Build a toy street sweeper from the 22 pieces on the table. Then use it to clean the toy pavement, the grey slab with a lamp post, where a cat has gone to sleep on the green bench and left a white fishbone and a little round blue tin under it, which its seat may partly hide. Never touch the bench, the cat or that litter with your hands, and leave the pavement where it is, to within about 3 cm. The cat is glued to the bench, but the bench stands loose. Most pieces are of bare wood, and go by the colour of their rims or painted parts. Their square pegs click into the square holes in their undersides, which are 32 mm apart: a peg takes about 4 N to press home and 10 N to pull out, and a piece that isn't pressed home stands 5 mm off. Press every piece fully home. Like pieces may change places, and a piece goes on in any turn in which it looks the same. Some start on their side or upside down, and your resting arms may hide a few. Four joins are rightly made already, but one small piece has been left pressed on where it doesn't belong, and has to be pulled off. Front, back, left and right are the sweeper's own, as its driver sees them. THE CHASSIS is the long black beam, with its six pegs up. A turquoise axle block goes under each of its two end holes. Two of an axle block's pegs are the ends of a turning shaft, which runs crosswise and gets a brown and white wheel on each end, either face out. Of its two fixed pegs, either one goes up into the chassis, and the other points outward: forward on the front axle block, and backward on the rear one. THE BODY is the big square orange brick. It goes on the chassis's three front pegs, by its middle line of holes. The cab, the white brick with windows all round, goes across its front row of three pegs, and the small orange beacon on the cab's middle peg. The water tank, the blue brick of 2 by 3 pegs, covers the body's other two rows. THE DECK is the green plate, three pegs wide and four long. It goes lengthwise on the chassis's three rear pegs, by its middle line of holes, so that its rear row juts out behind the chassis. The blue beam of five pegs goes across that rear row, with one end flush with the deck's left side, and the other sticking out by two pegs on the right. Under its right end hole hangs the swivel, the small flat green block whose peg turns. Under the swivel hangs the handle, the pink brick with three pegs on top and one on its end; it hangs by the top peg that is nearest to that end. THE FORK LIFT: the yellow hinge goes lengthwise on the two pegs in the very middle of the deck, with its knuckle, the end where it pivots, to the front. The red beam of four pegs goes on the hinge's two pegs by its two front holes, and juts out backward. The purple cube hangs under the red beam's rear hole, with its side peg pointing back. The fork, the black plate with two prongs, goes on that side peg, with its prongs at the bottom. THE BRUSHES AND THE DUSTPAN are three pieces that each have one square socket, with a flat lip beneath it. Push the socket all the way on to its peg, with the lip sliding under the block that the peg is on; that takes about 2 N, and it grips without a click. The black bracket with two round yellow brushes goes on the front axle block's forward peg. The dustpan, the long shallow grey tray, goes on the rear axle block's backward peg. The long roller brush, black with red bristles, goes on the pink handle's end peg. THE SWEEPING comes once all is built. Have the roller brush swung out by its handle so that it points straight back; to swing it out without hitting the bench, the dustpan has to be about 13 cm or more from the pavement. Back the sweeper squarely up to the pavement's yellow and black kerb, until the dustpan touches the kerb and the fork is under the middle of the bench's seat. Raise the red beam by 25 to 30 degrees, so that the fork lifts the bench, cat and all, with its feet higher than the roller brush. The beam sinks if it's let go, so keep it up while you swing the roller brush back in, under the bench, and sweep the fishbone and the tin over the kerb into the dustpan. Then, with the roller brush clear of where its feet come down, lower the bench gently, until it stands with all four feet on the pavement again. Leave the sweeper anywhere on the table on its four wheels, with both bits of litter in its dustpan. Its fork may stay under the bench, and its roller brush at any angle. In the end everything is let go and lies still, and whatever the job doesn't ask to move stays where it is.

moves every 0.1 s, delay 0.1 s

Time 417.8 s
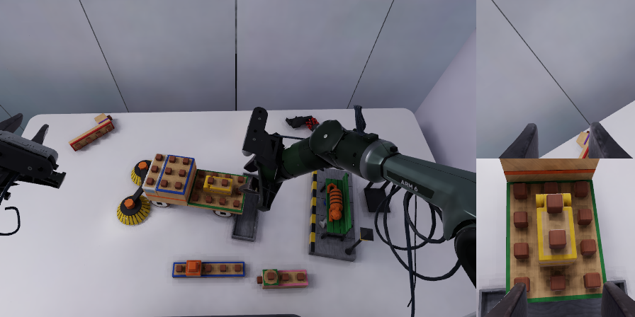C557 R504646326446582519523492597045 L416597325507516599585551486032

R523500506508509490500 L521526502495513504500
R524499508510510490500 L522529501495514504500
R520498508510509492500 L519526500495512504500
R519496511512509493500 L520528498494513504500
R517494512515508494500 L522532496493514504500
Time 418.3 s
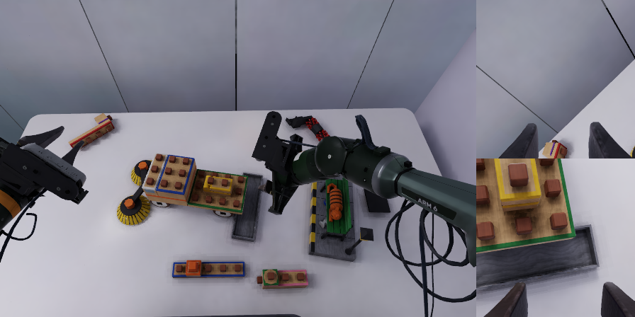C557 R516648328463587533532478592045 L427607326526523594576555466032

R513493511513507496500 L519528495494512503500
R507491510515505498500 L520529492493513502500
R502489509516503500500 L521532490492514501500
R499489508514502501500 L518529491493512501500
R491488504514498504500 L519530488492513500500
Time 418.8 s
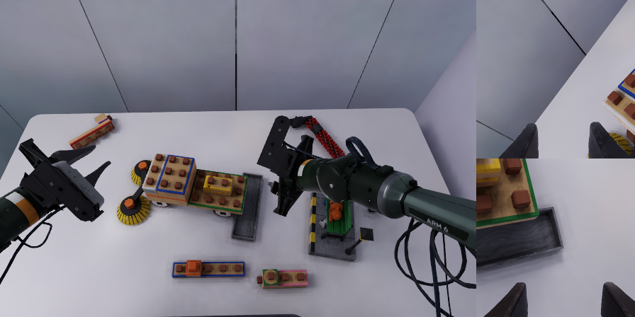C557 R522648331472582550536460584045 L436619323543532585565555447032

R483488500513495507500 L520531485491514500500
R483489498511495507500 L518527486492512500500
R476492490509492510500 L518527483492513499500
R473494486508491510500 L519529481491514498500
R474495486504490510500 L514522485492511498500
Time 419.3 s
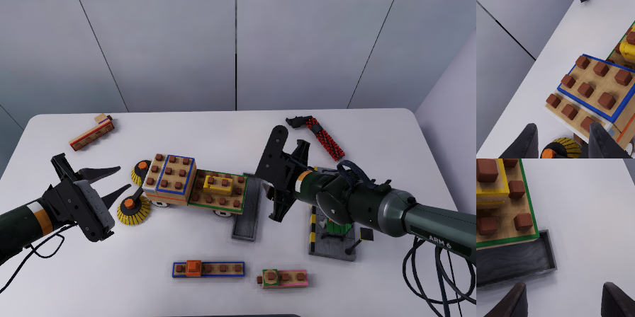C557 R517647330464573559535452581045 L445629318558539571553548430032

R479494489503491508500 L509516490494507499500
R476498482499489509500 L509517488494507499500
R473504474497487510500 L513522483491510498500
R471506471496487510500 L514523480491511497500
R472510466494487509500 L516523478490512497500
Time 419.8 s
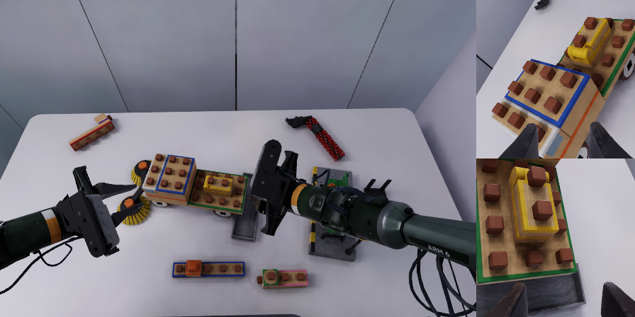C557 R508647323449568553528454584045 L451637312568544558543541419032

R473512464491487508500 L516522476490512496500
R476513465490488507500 L515521477490512496500
R478515463489487506500 L516521475490513496500
R480517461488487505500 L516521474489513496500
R482516463488489505500 L515520475489512496500
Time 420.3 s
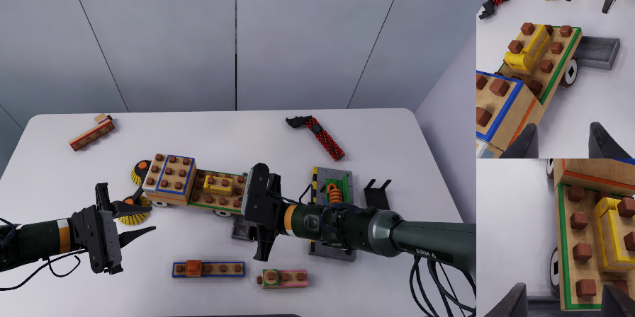C557 R499653309436568536517467593045 L458645303579546540530528409032

R484518463486489504500 L515521474489512496500
R486519464486490503500 L515522474489512496500
R488519466486491502500 L514522476489511496500
R491512476490493502500 L509515483492508498500
R493512482492495501500 L507515487494506499500
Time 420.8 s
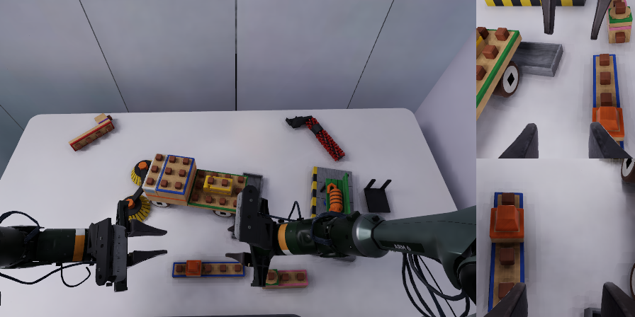C557 R494661295431571515505484599045 L464654294586547520516513402032

R494513485492496501500 L507515489494505500500
R494514486492497500500 L506516490494505500500
R494512487493497500500 L505515493495504500500
R494509490495498501500 L504513496496503500500
R494506492496498501500 L504511498497502500500
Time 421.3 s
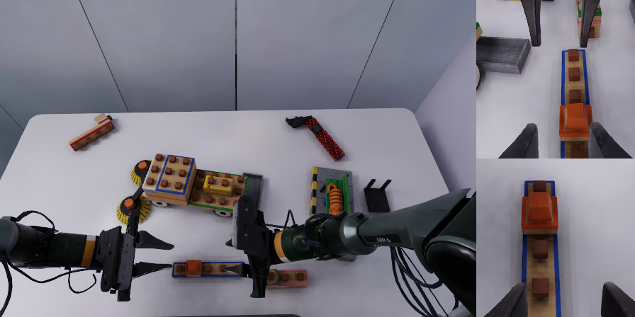C557 R494667289432573505501494600045 L467659289587548510508506400032

R494505493496498501500 L503509499
R494505493496498501500 L503509499498501500500
R494505494496498501500 L503509499498501500500
R494503495497498502500 L502508500
R494500497 L501506502
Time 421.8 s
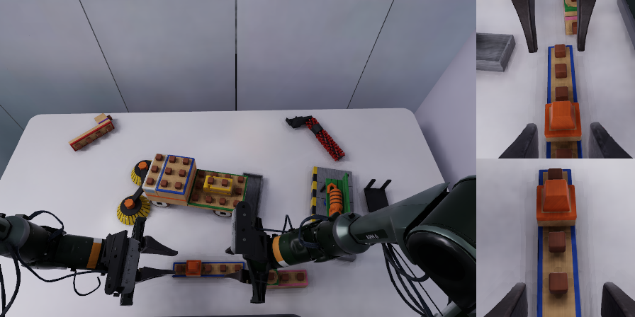C557 R494671286433574500499499600045 L468663286588548505504503400032

R494498499 L501504503
R494497500 L501502503
R494497500 L500502503
R495497500 L500502503
R497498500 L500502503
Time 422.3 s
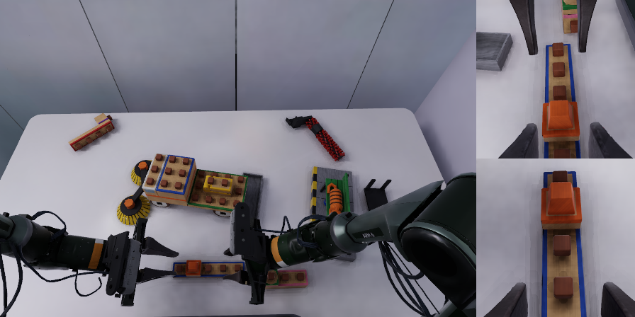C557 R492671286432573499499500600045 L469663286588548504504502400032

L500501503
L500501502
hold
hold
hold
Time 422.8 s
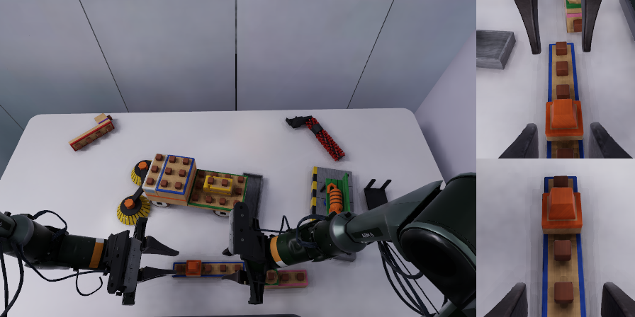C557 R492670286431573499498500600045 L469664287588548505505502400032

hold
R493506500 L508504500499500500500
R488511500 L514508500
R488511501 L514508500
R489509502 L512507501
R490508502 L511507501
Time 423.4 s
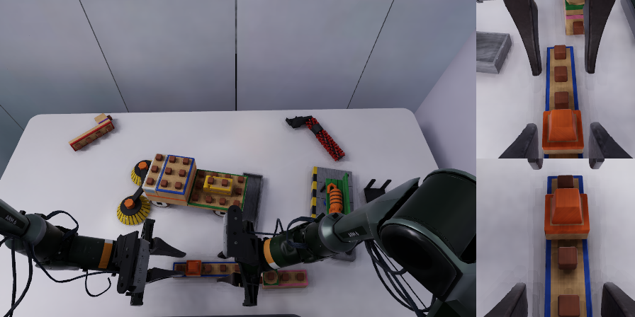C557 R489674285432573498497501600045 L473666287588548505505501400032

R491507502 L511506500
R492506502 L509505500
R494505502 L507503501
R494504502 L507503501
R494505501 L507503500
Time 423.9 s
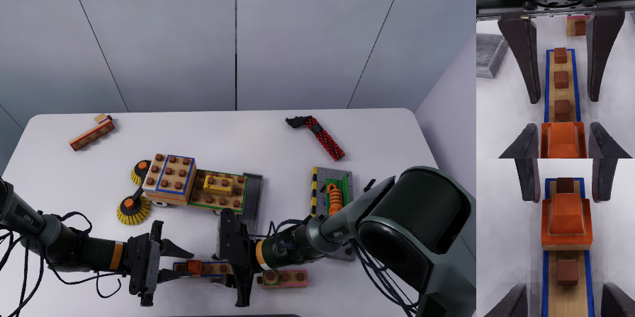C557 R486677285432573498498501600045 L476668287588548505505501400032

R494505501 L508504500
R496503501 L506502500
R498501502 L503500500
R499500502 L502499500
hold
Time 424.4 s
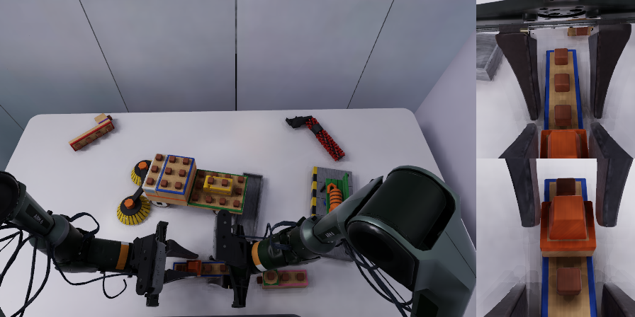C557 R484678285432573498498501600045 L478670287587549505505501400032

L501498500
L501498500
hold
R500500501500500500460 L501499500500501500469
R500500500500500500460 L500499500500501500469
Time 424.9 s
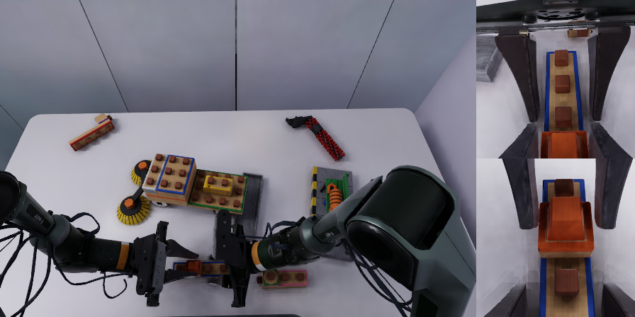C557 R484678286432573498498500600038 L478670287587548505505501400025

R500500500500500500469 L500500499500500500484
R500500500500500500469 L500500500500500500484
R500500500500500500469 L500500500500500500484
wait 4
R510510498500500495490 L502493501500500497490
R519520496499501489490 L505487502501500495490
R528530494498501484490 L507482503501500492490
R537539492497501479490 L509476504502500490490
R535537492497501481490 L511469505503500486490
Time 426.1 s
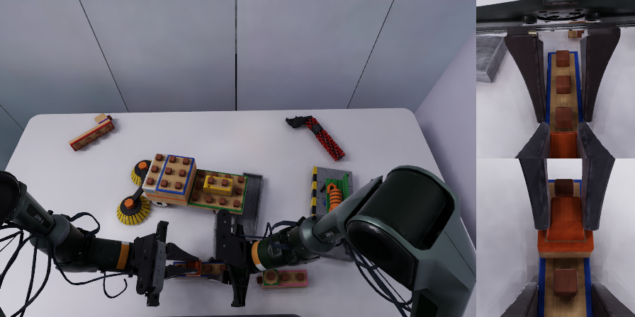C557 R484678286432573498498500600031 L478670287588548505505501400017

R534535492498501481490 L513462507504501482490
R534535493498501481490 L513463507506500483490
R533535493498501481490 L513463506509500484490
R532534493497501482490 L516463505508500485490
R532534493497501482490 L516466504506500488490
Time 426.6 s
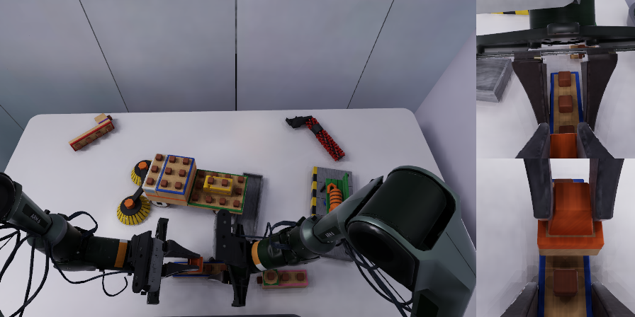C557 R484678286432573499497499600031 L481663288592539506505503400017

R533534492497502482490 L508483503500500495490
R533535492497502482490 L503492503496500498490
R532534493497502482490 L499499503498500500490
R532534493497501482490 L497502501501500500490
R524526495497501486490 L496503501
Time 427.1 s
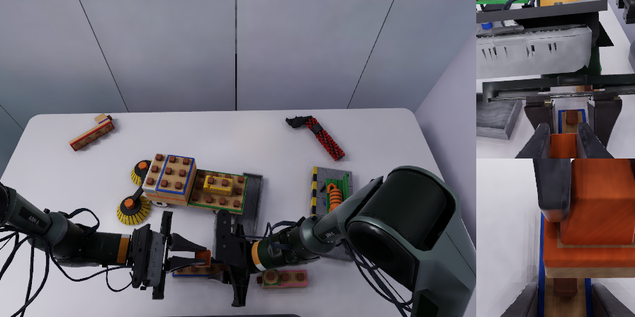C557 R484678286432573499497499600031 L484658289595532506505503400017

R519520496498501490490 L497503500
R515516496498501492490 L497502499
R515516496498501492490 L497501499
R512513496498501494490 L497501499
R509510497498501495490 L498501499
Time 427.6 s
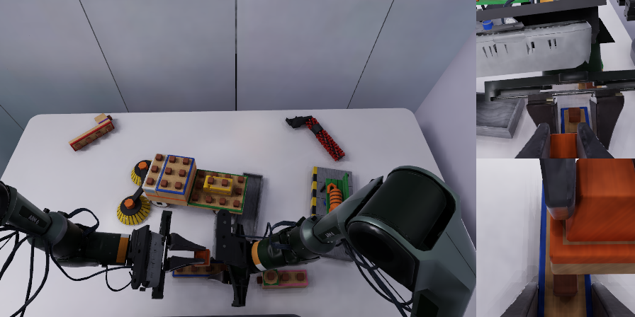C557 R484678286432573499498499600031 L484658290595532506505506400017

R507508498498501496490 L498501499
R506506498499501497490
R504504499499501498490
R502503499499501499490
R500501499499501500490
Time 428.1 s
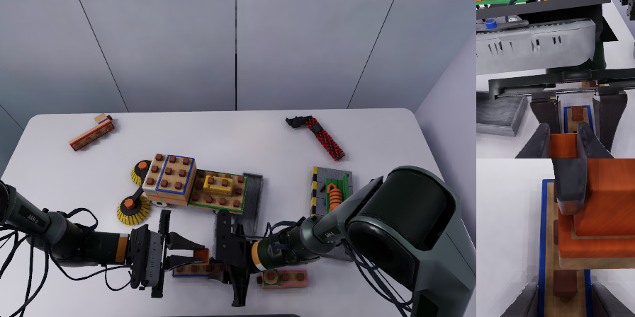C557 R484678286432573499498499600031 L483658290594532507505506400017

R499499499499500501490
hold
hold
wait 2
R500500500499501500515
R500500500500501500515
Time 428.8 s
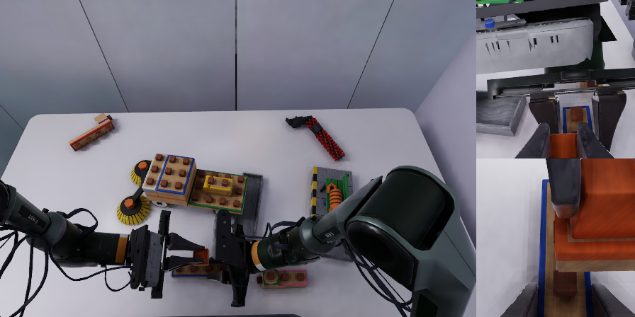C557 R484678286431573499498500600031 L483658290594532507505506400017

R500500500500500500513
hold
hold
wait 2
R508493500
R516486500
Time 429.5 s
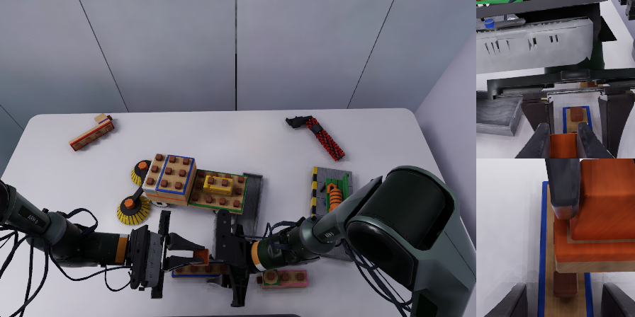C557 R484678286431573499498500600045 L483658290594532507505506400017

R519477503501501500500
R520471506502502501500
R514468513505505502500
R509466519507507503500
R505469521507508503500
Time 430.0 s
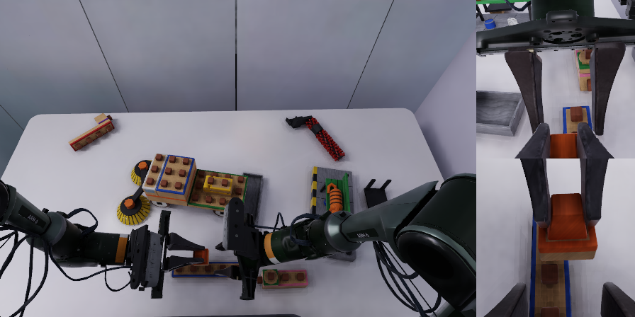C557 R488667289428569503501497600045 L483658290594532507505506400017

R506469524507509503500
R506468527508511504500
R506467528508511504500
R507466530509512504500
R509464532509513504500
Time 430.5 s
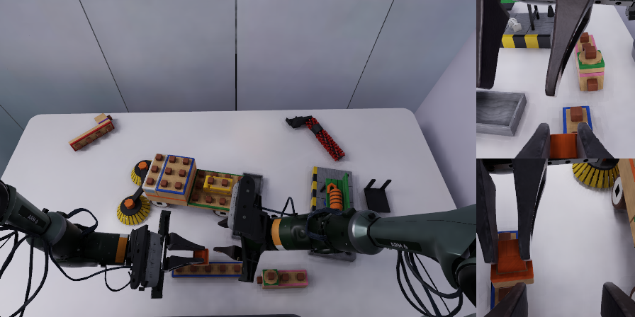C557 R489654298425564518513487598045 L483658290594532507505506400017

R511466532508513503500
R515460535509515504500 L503489504500497499490
R519455538510517504500 L506478509501494498490
R522456536509518504500 L508472517503490497490
R523459533508518504500 L508473524505487497490
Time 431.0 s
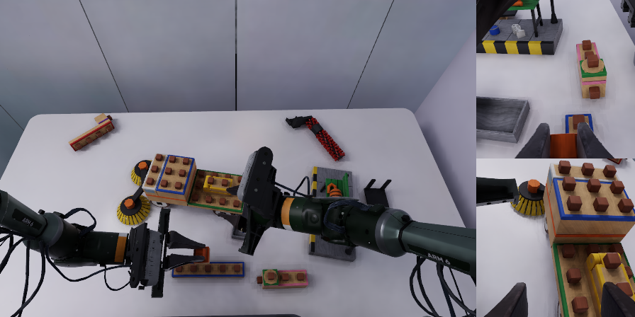C557 R493638311427556539531476592045 L484654291595530509508506400017

R522465528506516503500 L507478527505486498490
R524466526506515503500 L504480529506485499490
R526466525506515503500 L502480531507484499490
R526467523505515503500 L501480531508484499490
R528467522504516503500 L498480532508484499490
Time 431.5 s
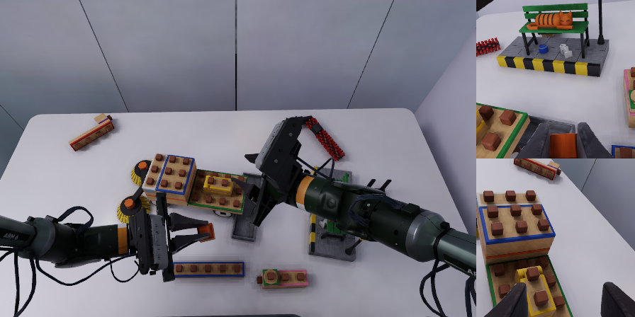C557 R501625323434548558549470582045 L486646300592526528526512404017

R531467520504517503500 L496480532509484500490
R531468519504516503500 L495480531508484500490
R533468516503516504500 L494480531508484500490
R535468515503516503500 L492479531508483500490
R535470513503516503500 L491479530508484500490
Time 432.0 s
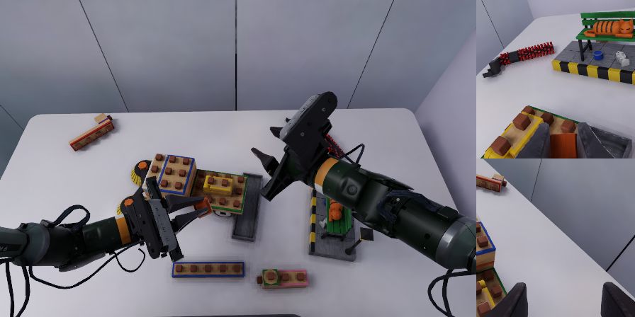C557 R512612330445542572566470568045 L483640311585522549545520413017

R537471510502516503500 L489479531508483500490
R539471508502517503500 L487478531507483500490
R539472507501516503500 L487479529507484500490
R541473504500517504500 L485479527505483500490
R543475501499517504500 L483480526504483500490
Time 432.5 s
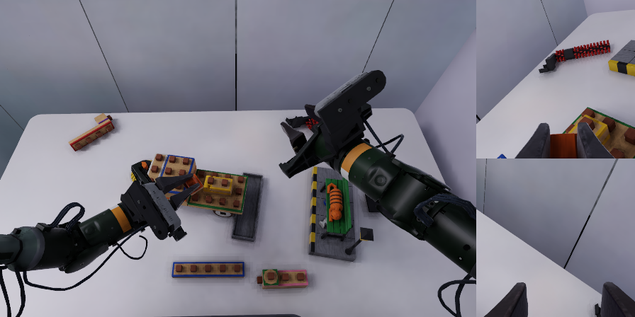C557 R526601335460537584581471552045 L478634321572519567562527426017

R542477499498516504500 L483481524504483500490
R542479494497515504500 L481483523503483500490
R542481491497515504500 L480483522502483500490
R540483489497514504500 L481484520501483500490
R540486484495515505500 L480486518499483499490
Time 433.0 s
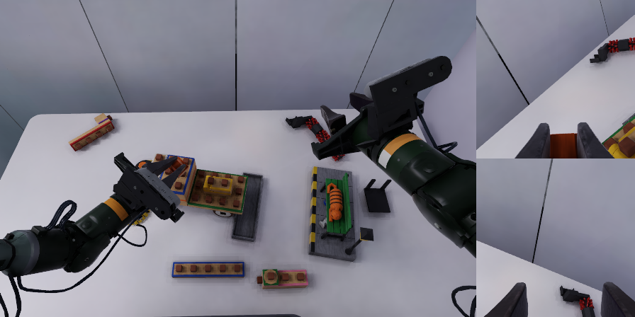C557 R543593334476538589592479534045 L469630329554518582576531443017

R541488480494515505500 L479488516497483499490
R538490479493514505500 L480489514496484498490
R535495474492513506500 L481492511495485498490
R532499469490512506500 L482494509494485497490
R528501469490510506500 L484495507493486496490
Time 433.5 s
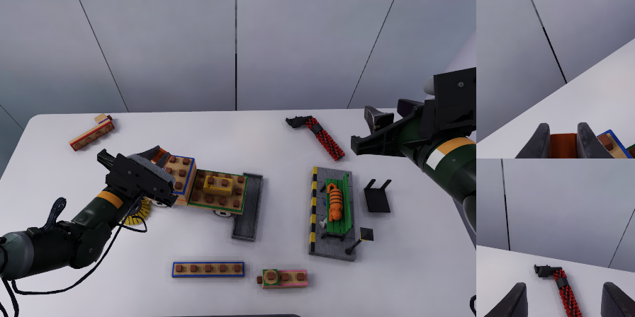C557 R558589327491544589598489516045 L460629333535523591587529460017

R524507466489509506500 L487497505492487495490
R520513463487508506500 L489498503491488494490
R517515464487507505500 L491499502491489494490
R514522466486506504500 L494500501491490492490
R511528468486505503500 L498500500490491491490
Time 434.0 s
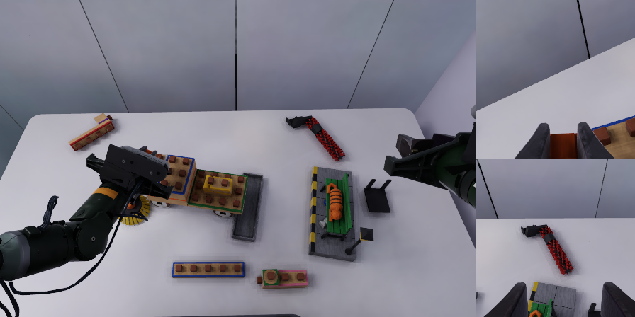C557 R568594313498558581600500503045 L453632334518533593594522474017

R509530471487504503500 L500499500491492491490
R509535477488504502500 L503498501492493491490
R508533483490503500500 L504497501494494491490
R506530488491502499500 L506496502496496492490
R506525490492502499500 L507497502497497493490
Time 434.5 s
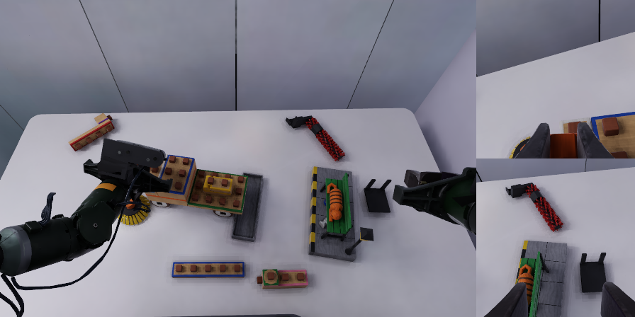C557 R572605304501569573600503496045 L450635334510542590598511484017

R506520491494502499500 L507497502497498493490
R505515493496501499500 L508498501497499494490
R502509495497500499500 L508501501498500495490
R500505496 L507503502499500496490
R499503497 L507505502499500496490
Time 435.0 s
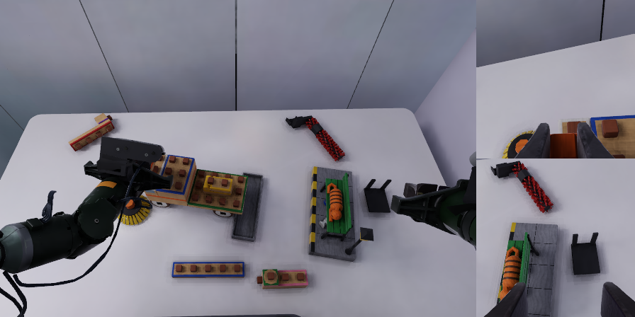C557 R575611302504573568600502493045 L450636334509544589599506488017

R499503497 L506505503500500497490
R499503497 L505505503
R499503497 L504504502500499497490
R499502497 L503501501
R500502497 L503499501
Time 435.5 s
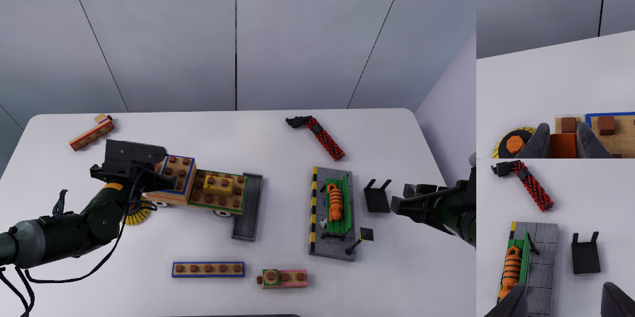C557 R574611302503573568600502493045 L451639335509545589599503488017

R500501498 L503498501
L503498501
L503497501
L503497501
L503497501
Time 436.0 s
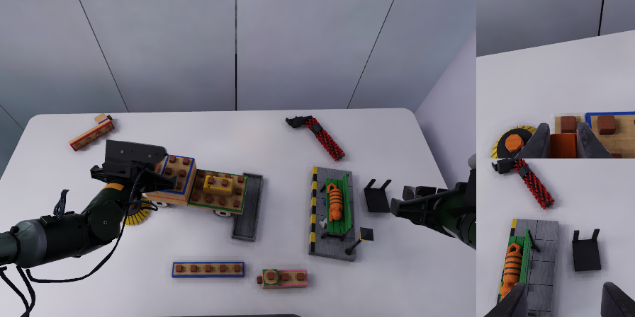C557 R574612301503574568600502493045 L451639335509545589599502489017

L503497501
L502498501
L502498501
L502498500
L502498500
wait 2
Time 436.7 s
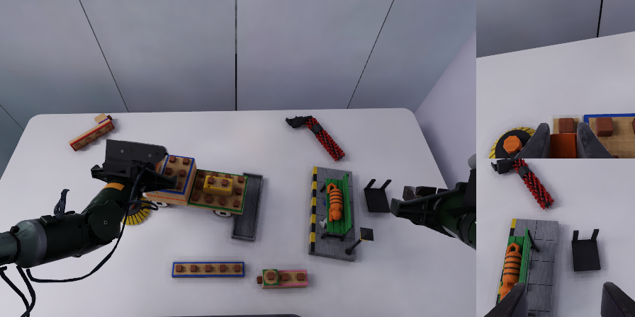C557 R574612301503574568600502493045 L452639335509545589599502489017

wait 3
L499501501
L500502502501501501490
L499502502
L499503502
L497503501
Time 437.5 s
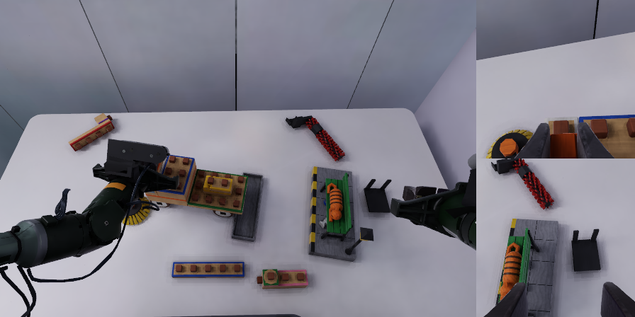C557 R574612301503574568600502493045 L453639335511544589599502487017

L496504500
L496504500
L496505499
L496507499
L496508498
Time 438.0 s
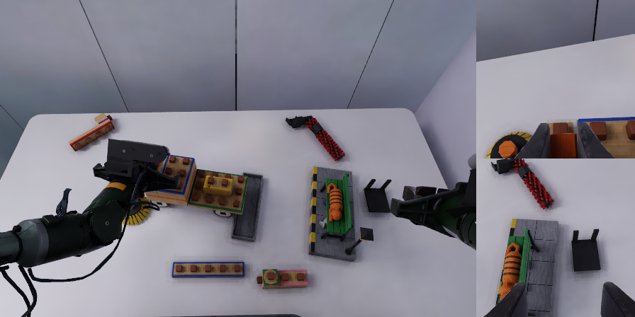C557 R574612301503574568600502493045 L453638335511544589599502487017

L497509498
L497509498
L497507498
L497506498
L497505498
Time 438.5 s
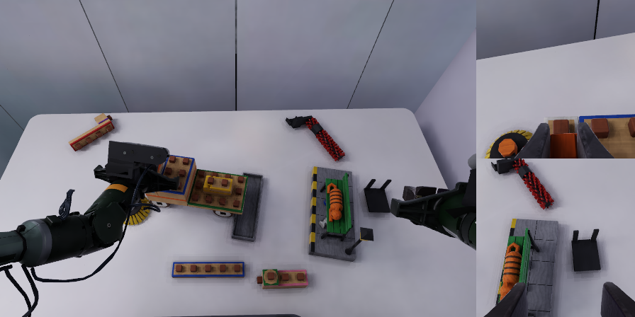C557 R574612301503574568600501493045 L453640335510544589599502488017

L497505498
L497505498
L498504499
L498503499
L499503499
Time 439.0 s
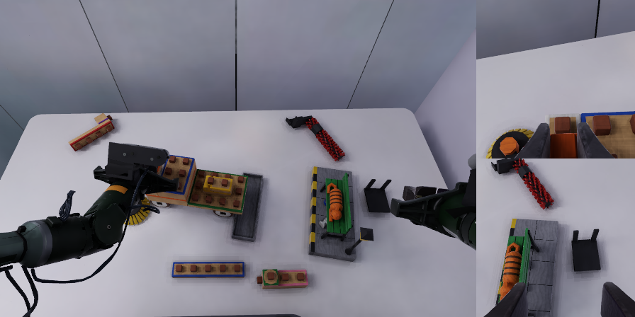C557 R574612301503574568600501493045 L453640335510544589599502488017

L499503499
L500502499
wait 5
L500514496496500500490
L500527492493501500490
L500532488491502502490
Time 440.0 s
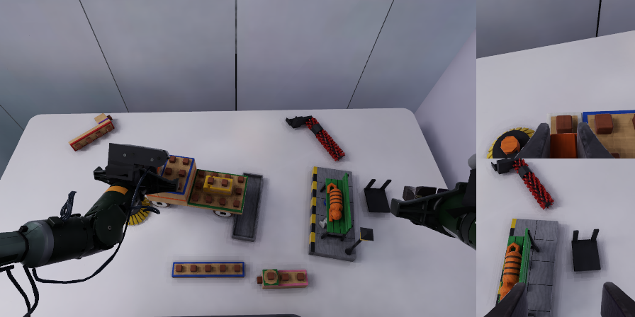C557 R574612301503574568600501493045 L452641335510544589599502488017

L500533484490503503490
L500530485490502502490
L499527486491501499490
L499526487489501499490
L499526487487501498490
